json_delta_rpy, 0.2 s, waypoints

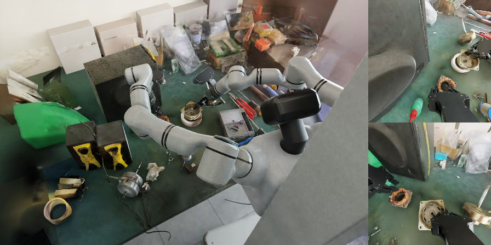R 485 96 59, 42 30 -85, 50 -86 -5, 5. L 474 300 89, 22 -19 -96, -68 -73 -1, 29. Camera -313 430 1015, 59 -20 -78, -32 -95 0

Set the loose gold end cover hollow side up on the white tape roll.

{"right": {"position": {"x": 0.4, "y": -0.1, "z": -0.2}, "grip": 0.00}, "left": {"position": {"x": -0.4, "y": 1.4, "z": -1.5}, "rotation": {"roll": 0.1, "pitch": 0.1, "yaw": 0.1}, "grip": 0.44}}
